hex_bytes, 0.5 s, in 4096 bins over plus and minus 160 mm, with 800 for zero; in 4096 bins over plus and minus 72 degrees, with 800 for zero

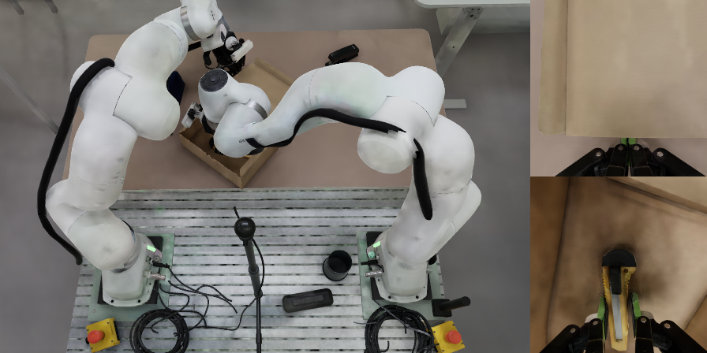R -131 1153 592, 0 100 0, 32 0 95, 30. L -103 1141 838, 36 88 -30, -65 1 -76, 0. Camera 1174, -2 92 39, 100 2 0

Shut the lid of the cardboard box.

800800817800800800FF4A047D0480800800800FFF
